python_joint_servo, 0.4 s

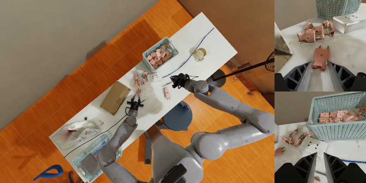R joints -12 24 -18 -124 95 19 -9, 340 -394 192, 67 9 -74, -4 -99 -16, 11. L joints 27 -71 37 -82 -77 -18 23, 405 -109 17, 53 -69 -50, -79 -61 0, 28. Camera 394 -83 1129, 3 -5 -100, -65 -76 1
right.servo_j([-0.217, 0.414, -0.315, -2.161, 1.663, 0.327, -0.153])
right.gripper.move(0.011)
left.servo_j([0.474, -1.239, 0.638, -1.439, -1.347, -0.311, 0.404])
left.gripper.move(0.028)

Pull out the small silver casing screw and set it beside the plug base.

right.servo_j([-0.166, 0.333, -0.293, -2.250, 2.043, 0.358, -0.551])
right.gripper.move(0.010)
left.servo_j([0.463, -1.239, 0.650, -1.444, -1.338, -0.305, 0.364])
left.gripper.move(0.021)
